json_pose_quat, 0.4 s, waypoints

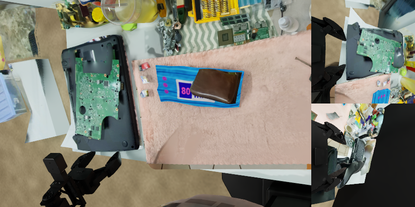R 379 -442 251, 76 32 -57, 39 -92 0, 92. L 43 491 3, 42 4 -91, 11 -99 1, 92. Camera 314 -186 849, -12 51 -85, -2 -86 -51
{"right": {"position": [0.379, -0.442, 0.251], "rotation": [0.091, -0.868, -0.177, -0.455], "gripper": 0.092}, "left": {"position": [0.043, 0.491, 0.003], "rotation": [0.007, -0.975, -0.053, -0.218], "gripper": 0.092}}

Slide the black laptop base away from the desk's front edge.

{"left": {"position": [0.037, 0.493, 0.033], "rotation": [0.008, -0.973, -0.049, -0.228], "gripper": 0.090}}
